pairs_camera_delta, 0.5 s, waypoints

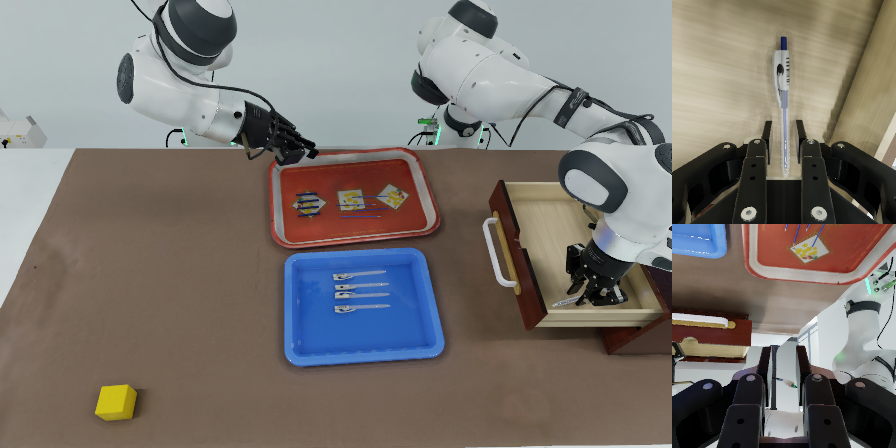R -52 -148 825, 74 19 64, -28 -78 56, 20. L 479 141 827, 2 66 75, 27 72 -64, 24. Camera 875, 2 -59 -81

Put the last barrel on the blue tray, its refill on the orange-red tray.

R: position x=+5 y=-1 z=+0 grip=-1 | L: position x=-2 y=-7 z=-6 rotation rx=-0.5 ry=-0.3 rz=+0.5 grip=-24
